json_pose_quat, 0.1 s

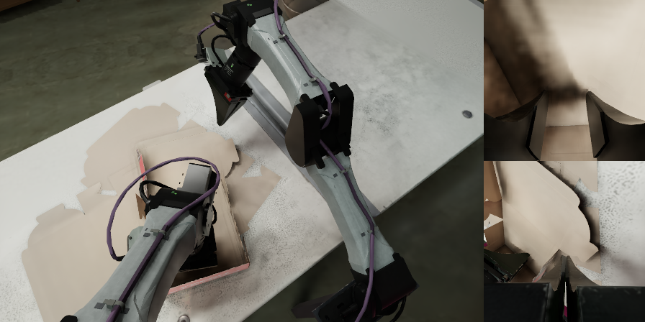R 479 -185 90, 7 60 -80, 12 -80 -59, 0. L 256 -8 20, 7 15 -99, 93 -37 1, 43. Camera 99 -1 685, 39 -25 -89, -54 -84 0
{"right": {"position": [0.479, -0.185, 0.090], "rotation": [0.312, -0.948, -0.046, -0.050], "gripper": 0.000}, "left": {"position": [0.256, -0.008, 0.020], "rotation": [0.044, -0.825, -0.558, -0.073], "gripper": 0.043}}

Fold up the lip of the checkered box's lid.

{"right": {"position": [0.507, -0.200, 0.072], "rotation": [0.344, -0.935, 0.066, -0.061]}, "left": {"position": [0.249, 0.000, 0.015], "rotation": [0.065, -0.825, -0.558, -0.068]}}
